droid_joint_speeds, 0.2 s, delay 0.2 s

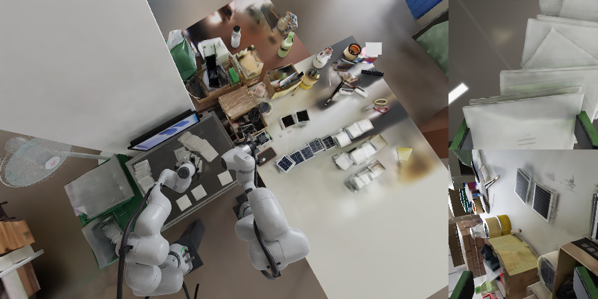R joints -7 -16 -9 -151 -84 120 -139, 394 -600 281, 6 -89 -45, -3 45 -89, 91. L joints -24 35 -15 -115 25 157 -116, 490 -105 14, 14 -8 -99, 85 -50 16, 89. Camera 319 -275 1364, 13 -7 -99, -49 -87 0

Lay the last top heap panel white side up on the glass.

[0.00, 0.00, 0.00, 0.00, 0.00, 0.00, 0.00, 0.00, 0.00, 0.00, 0.00, 0.00, -0.01, 0.00, 0.01, 0.09]
